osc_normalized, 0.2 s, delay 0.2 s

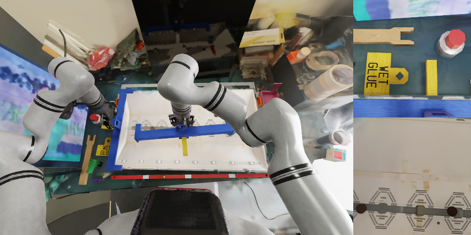R 326 9 181, 1 0 -100, 9 -100 0, 38. L 357 320 158, 0 15 -99, 100 0 0, 55. Camera 146 -4 750, 35 6 -94, 2 -100 -6

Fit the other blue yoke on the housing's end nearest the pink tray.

[0.020, -0.285, -0.002, 0.028, -0.022, 0.284, 1.00, 0.000, 0.000, 0.000, 0.000, 0.000, 0.000, -0.70]
